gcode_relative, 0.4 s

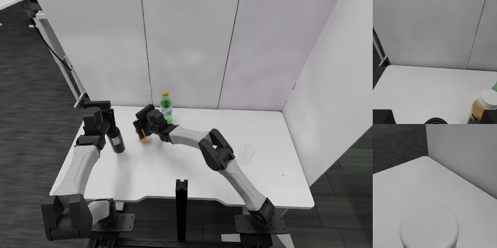R 444 226 94, 60 71 -37, 77 -64 0, 65. L 346 334 240, 92 7 -38, 8 -100 -1, 26. Camera -290 5 968, 66 -1 -75, 1 -100 2

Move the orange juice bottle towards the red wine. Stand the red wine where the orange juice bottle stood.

T1 G91 G1 X-43.0 Y-65.7 Z19.0 A-2.0 B0.9 C-1.2 S72.4
T2 G91 G1 X0.0 Y0.0 Z0.0 A0.0 B0.0 C0.0 S0.0
